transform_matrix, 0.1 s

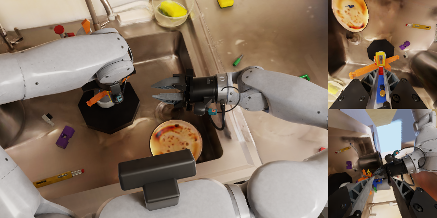R 346 -48 352, 21 98 -4, 18 1 98, 37. L 427 74 291, 29 9 -95, -22 97 3, 9. Camera -71 19 1115, 43 -9 -90, -21 -98 0
right matrix: -0.960 0.184 0.210 0.346 0.214 0.005 0.977 -0.048 0.178 0.983 -0.045 0.352; gripper: 0.037
left matrix: -0.932 -0.222 0.286 0.427 -0.204 0.975 0.093 0.074 -0.300 0.028 -0.954 0.291; gripper: 0.009

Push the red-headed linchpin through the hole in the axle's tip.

right matrix: -0.961 0.182 0.210 0.347 0.214 0.005 0.977 -0.048 0.177 0.983 -0.044 0.352; gripper: 0.036
left matrix: -0.931 -0.221 0.289 0.427 -0.203 0.975 0.094 0.073 -0.302 0.029 -0.953 0.287; gripper: 0.000
